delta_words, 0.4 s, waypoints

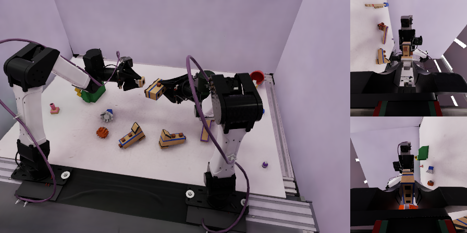R -45 535 699, -75 6 66, 1 100 -8, 31. L -137 531 722, 100 1 -5, 1 -100 6, 31. Camera 727, 0 71 70, 100 0 0

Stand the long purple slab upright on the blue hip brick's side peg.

R left 2 down 1 near 6 tipnear 1 ccw 1 tipleft 1 close 12 L right 5 up 3 near 5 tipaway 1 cw 1 close 11
